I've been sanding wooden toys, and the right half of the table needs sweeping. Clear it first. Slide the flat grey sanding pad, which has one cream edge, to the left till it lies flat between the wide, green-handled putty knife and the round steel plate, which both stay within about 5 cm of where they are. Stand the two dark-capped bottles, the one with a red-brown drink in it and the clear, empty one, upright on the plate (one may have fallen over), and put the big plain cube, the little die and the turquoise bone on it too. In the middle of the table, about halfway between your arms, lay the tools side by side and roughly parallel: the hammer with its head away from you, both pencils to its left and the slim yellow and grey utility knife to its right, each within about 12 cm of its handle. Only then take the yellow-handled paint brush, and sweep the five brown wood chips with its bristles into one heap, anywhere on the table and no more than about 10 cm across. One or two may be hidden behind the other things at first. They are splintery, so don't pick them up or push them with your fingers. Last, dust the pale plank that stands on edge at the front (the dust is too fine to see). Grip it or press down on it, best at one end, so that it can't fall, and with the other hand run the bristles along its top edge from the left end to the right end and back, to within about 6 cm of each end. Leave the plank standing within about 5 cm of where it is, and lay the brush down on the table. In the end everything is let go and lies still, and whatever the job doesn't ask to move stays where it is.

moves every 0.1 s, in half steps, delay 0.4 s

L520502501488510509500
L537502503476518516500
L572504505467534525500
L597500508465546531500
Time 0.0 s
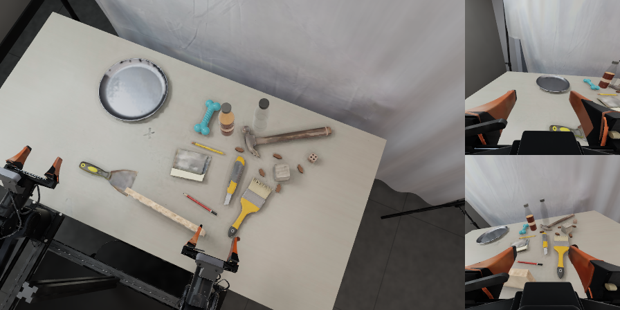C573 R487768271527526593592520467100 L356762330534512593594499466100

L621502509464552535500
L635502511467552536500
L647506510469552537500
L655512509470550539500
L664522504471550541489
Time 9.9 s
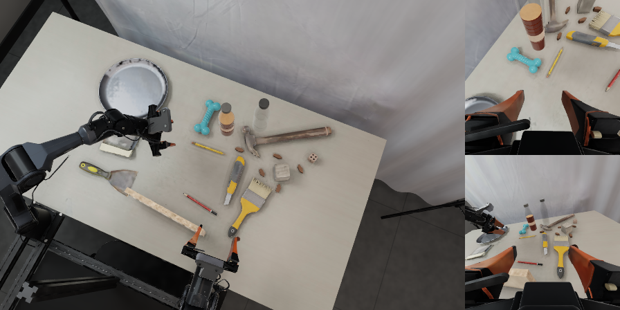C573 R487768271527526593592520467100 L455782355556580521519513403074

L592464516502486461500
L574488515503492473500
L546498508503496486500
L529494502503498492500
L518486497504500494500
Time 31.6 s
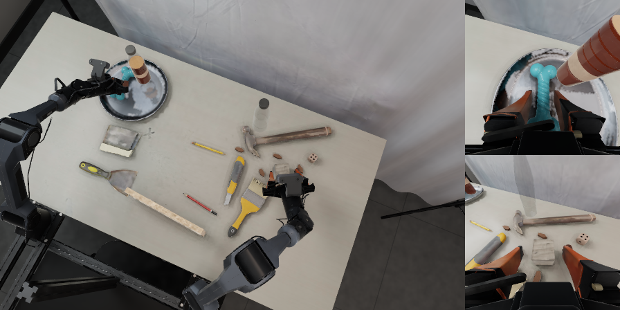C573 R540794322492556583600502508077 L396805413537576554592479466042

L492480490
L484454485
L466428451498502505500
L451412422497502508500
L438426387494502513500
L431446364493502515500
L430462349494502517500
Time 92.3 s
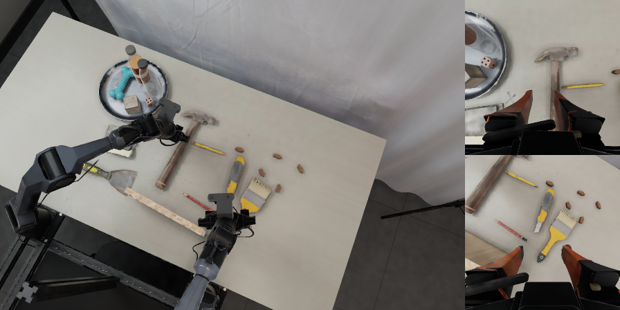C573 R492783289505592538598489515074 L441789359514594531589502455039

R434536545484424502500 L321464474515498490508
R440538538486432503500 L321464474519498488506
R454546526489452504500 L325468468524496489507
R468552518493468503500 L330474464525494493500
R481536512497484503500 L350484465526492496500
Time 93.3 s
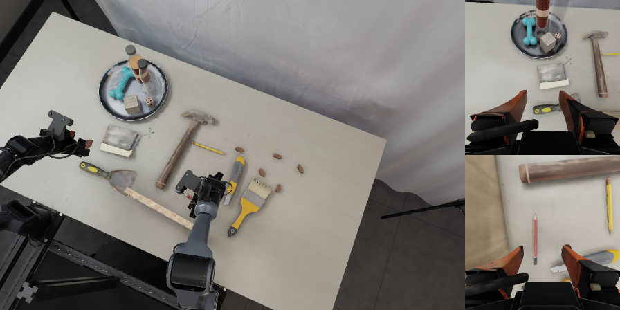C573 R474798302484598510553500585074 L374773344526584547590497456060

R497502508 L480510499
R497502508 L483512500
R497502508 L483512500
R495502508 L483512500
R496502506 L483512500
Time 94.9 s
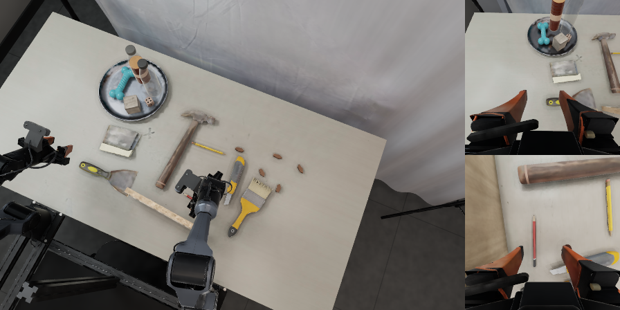C573 R473799302483598510553500585074 L364772341524581554591501459060

hold
hold
hold
R499520503
R497540503
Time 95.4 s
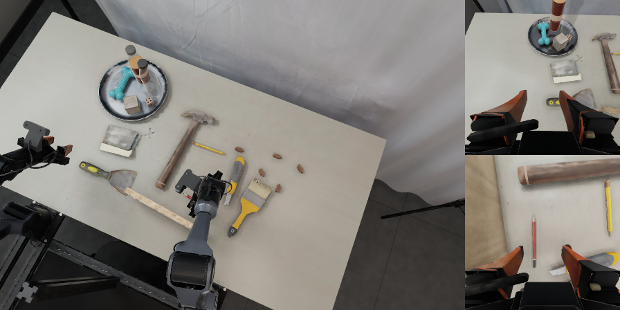C573 R473799303483598511553500585074 L364772341523581554591501459060

R496554501
R494560496497500499500
R495552493
R497542493
R496526491496500500460
R498514488496500500460
R498508488496500500460
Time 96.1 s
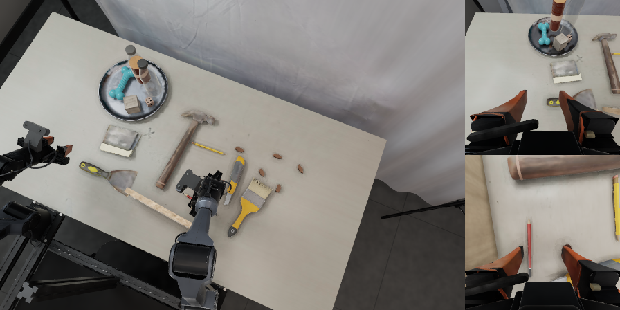C573 R473807305483598512553499585074 L364772341523581554591501459060

R499506487497500499460
R499506487497500499472
R499506487497500499491
R499506487496500500495
R499506487496500500495
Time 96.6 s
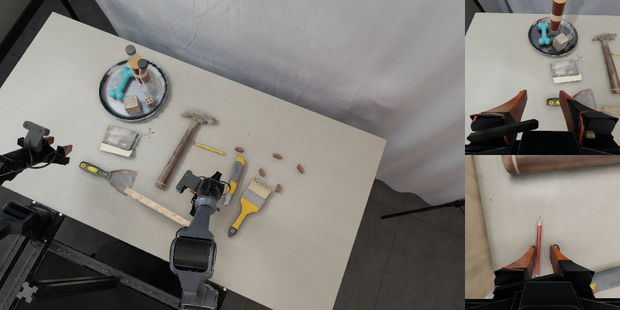C573 R472810305484598511553499585010 L364772341523581554591501459060

R499506487496500500495
R499480487
R499454487
R500432489
R501420491
R502442493
R502466493
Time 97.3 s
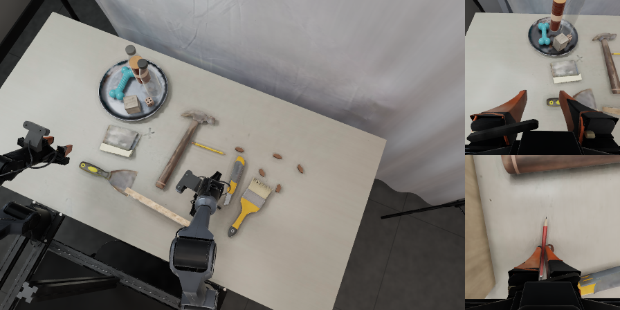C573 R472808305484598511553500585006 L364772341523581554591501459060

R502484493
R502490495
R502490495
R502490495
R503490497
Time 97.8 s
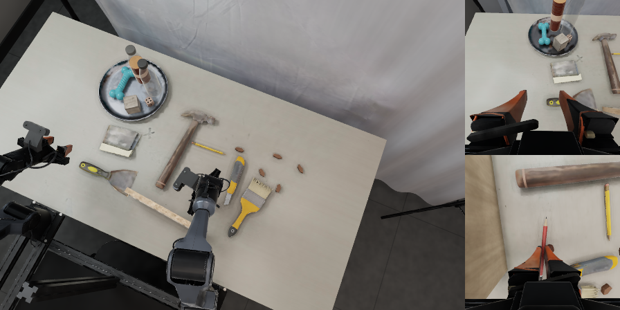C573 R472800304483598510553500585006 L364772341523581554591501459060

R503490497
R503490497
R502490495
R502490495
R501492497
R501492497
R501492497
R501494497
R501494497
R501492497
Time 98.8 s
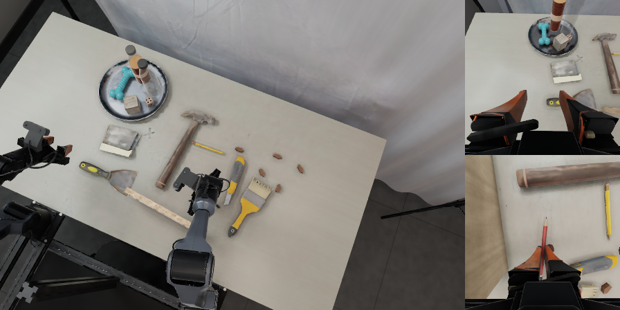C573 R472799304484598510553500585006 L364772341523581554591501459060

R501494497
R501494497
R501492497
R501492497
R501494497
R492478512498510501495
R482464526496520500495
R460466554489544500495
R442478571482562498495
R426494586481580496495
R420502593483588496495
R417508596489592494495
R417512598492596495495
R420516595499594496495
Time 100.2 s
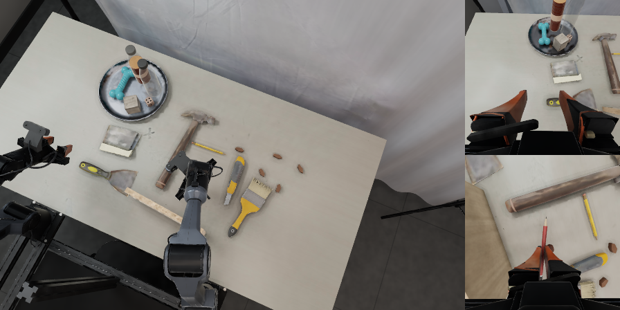C573 R463793317487599509576504565006 L364772341523581554591501459060

R425516591503592497495
R434522579507584495495
R443526569509576496495
R463544544505556496495
R479558529502538495495
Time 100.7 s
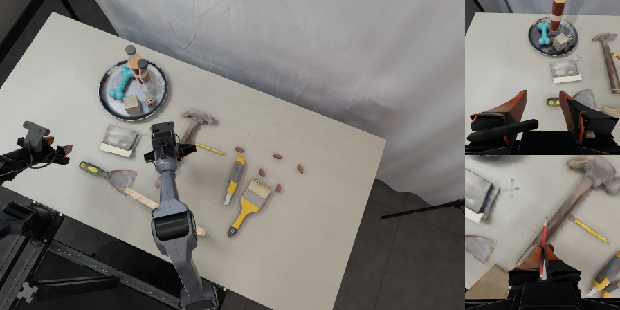C573 R444796339497599511600502507006 L364772341523581554591501459060

R494558513499520496495
R502550506499510496495
R506526504
R505510507
R504504505
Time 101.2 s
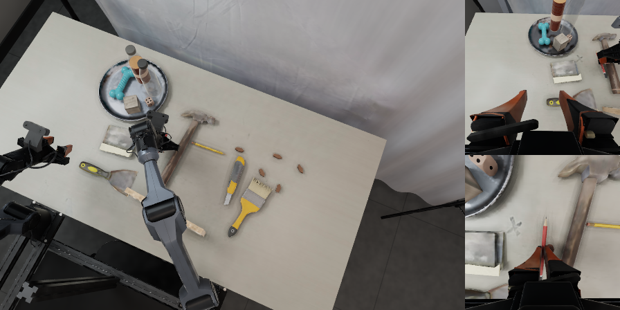C573 R435806349505599514595499470006 L364772341523581554591501459060

R503504503
R503504503
R503504503
R503504503
R503504503
R503504503
R503504503
R503504501
R503504501
R503504501
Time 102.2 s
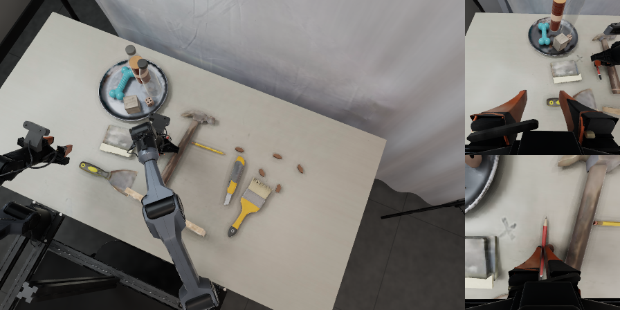C573 R435809349506599513595499469006 L364772341523581554591501459060

R503504501500500500519
R503504501500500500519
R503504501500500500513
R504502500
hold
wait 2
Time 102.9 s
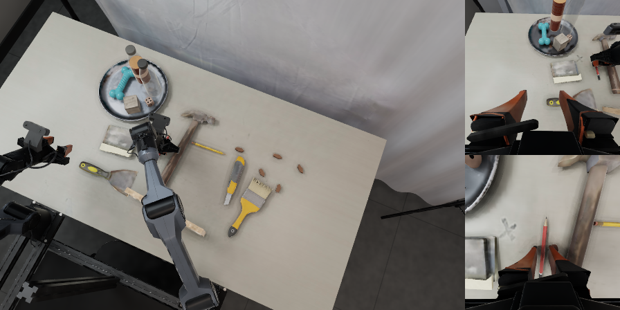C573 R435809349506599514595499469023 L364772341523581554591501459060

R505470496502500499500
R505440496502498499500
R531422497503470501500
R555412498501444502500
R582434501501422502500
R594462499497410503500
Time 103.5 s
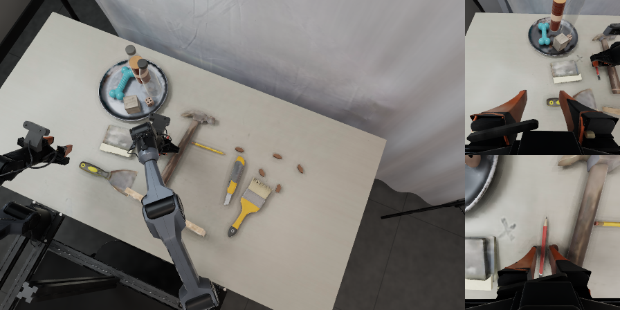C573 R435808349505599515595499469023 L364772341523581554591501459060

R596480493499404503500
R593484490501402502500
R590480489507402502505
R588478490510402505505
R585478487513404506505
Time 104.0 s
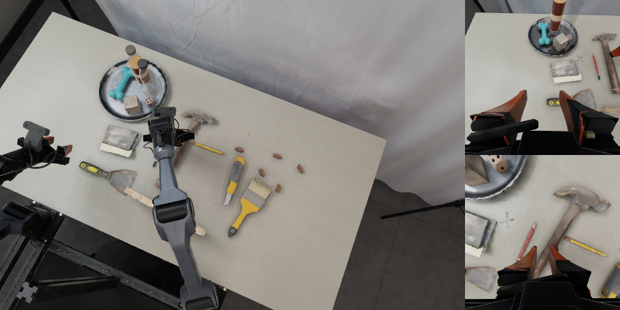C573 R450797350496599515598501519023 L364772341523581554591501459060

R584478485515406505500
R572482481515416505500
R561488481517426506500
R536508486511448506500
R516526492507464506500
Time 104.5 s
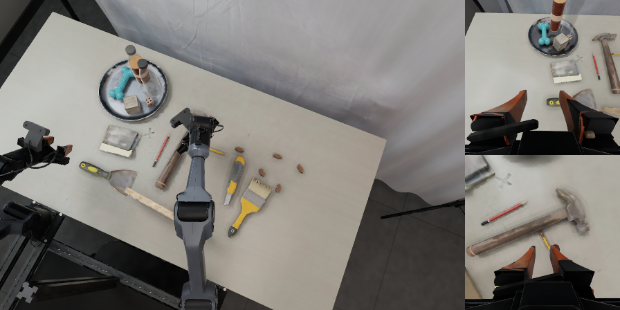C573 R470796349483598514566500575029 L364772341523581554591501459060

R500520496502482506500
R494516496500490504500
R497506499
R498500501
hold
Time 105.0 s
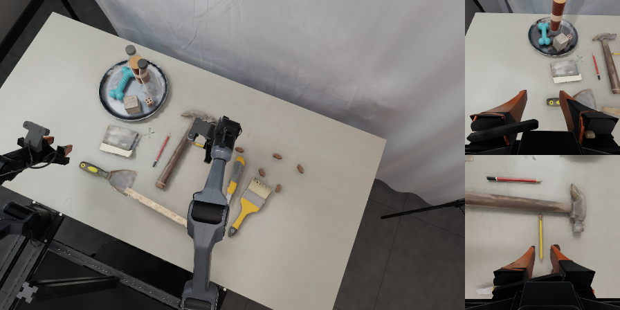C573 R479797346475596513535496594029 L364772341523581554591501459060

R494520502
R491540504
R487556505
R482560505
R482550505500496504500
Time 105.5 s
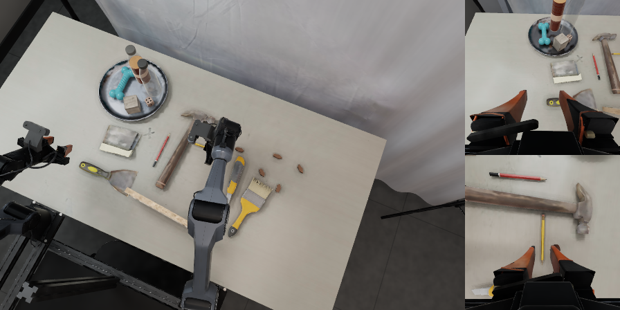C573 R479798346475596513533496594029 L364772341523581554591501459060

R482538505
R484520502500496504471
R485508501500498504471
R487502501500498504485
R489500500501500502495
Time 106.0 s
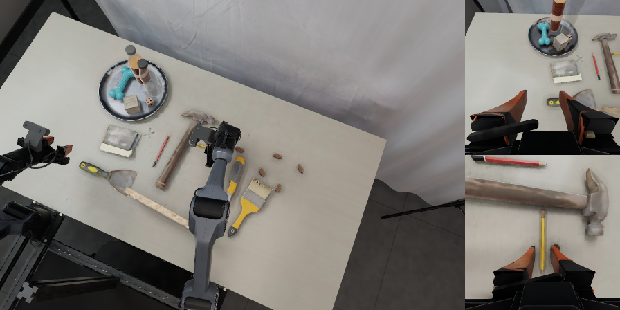C573 R479809347475596512533497594029 L364772341523581554591501459060

R489500500501500502495
R489500500501500504495
R491476499
R489450500
R489428498
R489410500
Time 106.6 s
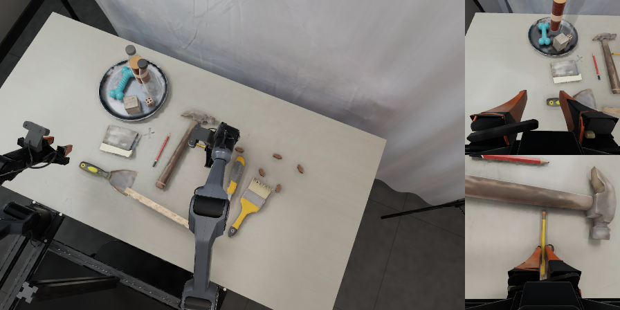C573 R478810347474596512533497594007 L364772341523581554591501459060

R491428499
R495456498
R497478497
R497486497
R497484497
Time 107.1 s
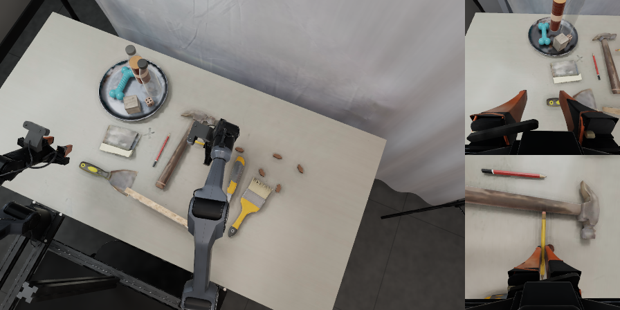C573 R477801348473595514533496594007 L364772341523581554591501459060

R497484497
R497486499
R497486499
R497484497
R497484497
R497484499
R497486499
R497486499
R483472500497510499495
R469460503495522498495
R441464508492548497495
R413470512490566495495
R396480514492582497495
R391486516494588496495
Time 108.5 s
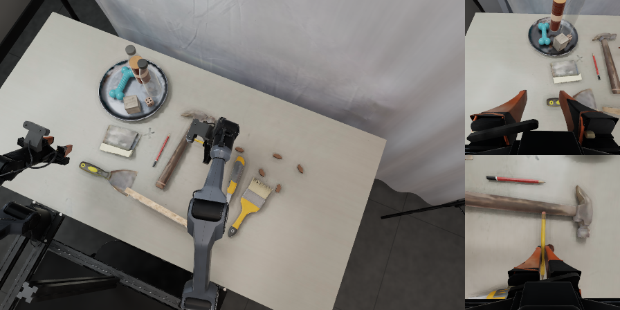C573 R477799348475596513539497592007 L364772341523581554591501459060

R394488515499592496495
R397490511501594497495
R400492512506594500495
R402494512511594500495
R406502506513592501495
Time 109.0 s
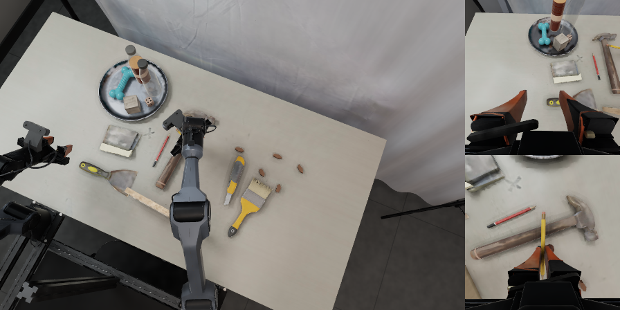C573 R456798349488598514580501561007 L364772341523581554591501459060

R411506502513590501495
R425510501514580503495
R435514499514572503495
R457534495511554502495
R473552495509538501495
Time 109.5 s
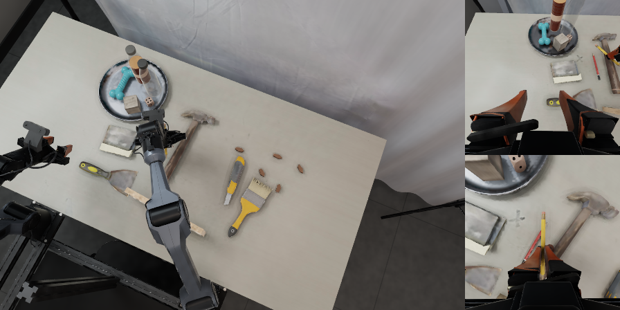C573 R436798350504597522600495500007 L364772341523581554591501459060

R487552499504522500495
R494550502502510499495
R498530501
R498512501
hold
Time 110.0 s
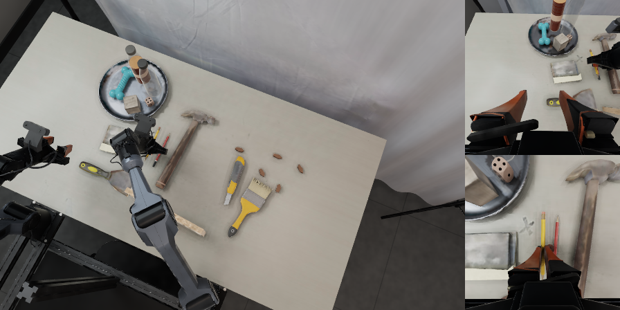C573 R426806349513595527593497464006 L364772341523581554591501459060

hold
hold
R498500501502500499518
R498500501502500499518
R500500500500500500513
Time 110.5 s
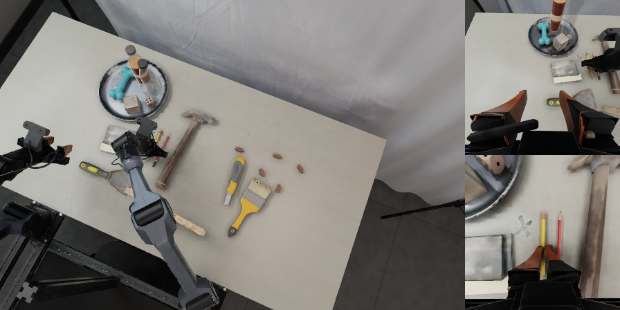C573 R426810349514596526593497463006 L364772341523581554591501459060

hold
hold
hold
hold
R500472496
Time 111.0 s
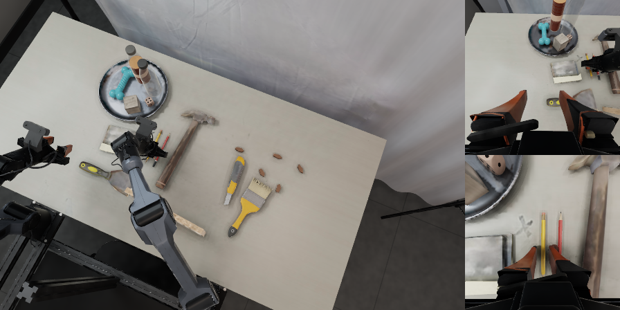C573 R426810350514595527593497463023 L364772341523581554591501459060

R502444493
R543426479492500501500
R582410469484498502500
R629434455478498504505
R659464446472500506505
R669484438474500506511
R666488437477498507509
R661486434484496508513
